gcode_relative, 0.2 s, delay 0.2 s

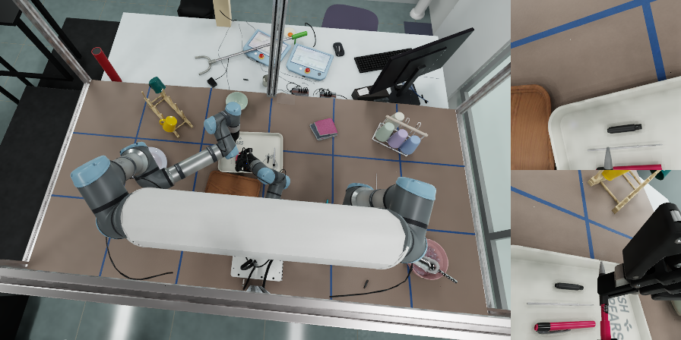R 513 127 100, 62 47 -63, 76 -15 63, 10. L 534 191 100, -29 6 -96, 94 -18 -30, 9. Camera -146 8 1650, 35 2 -94, 8 -100 1

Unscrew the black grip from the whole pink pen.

T1 G91 G1 X-0.8 Y-3.1 Z-0.4 A0.0 B0.0 C0.0 S0.0
T2 G91 G1 X0.9 Y1.5 Z0.2 A0.0 B0.0 C0.0 S0.0
